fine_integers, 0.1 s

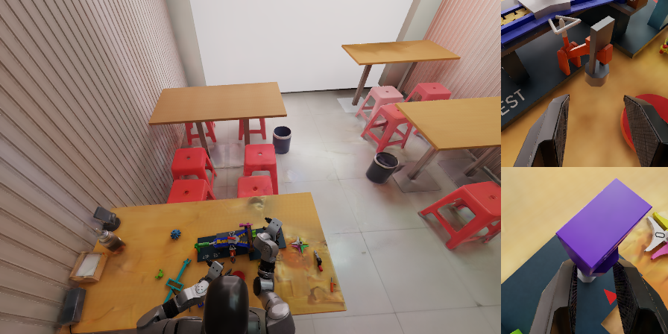R 380 -186 96, 54 -46 -71, -65 -76 -1, 24. L 248 54 65, 67 -55 -50, -63 -77 0, 41. Camera -74 -67 1085, 67 -2 -74, -6 -100 -3
38017,-18633,9622,25112,-9404,10456,2377,24808,5372,6470,23191,-8280,13388,4055

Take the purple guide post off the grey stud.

37641,-22199,9914,24219,-10210,11545,1132,24803,5353,6464,23170,-8298,13391,4074
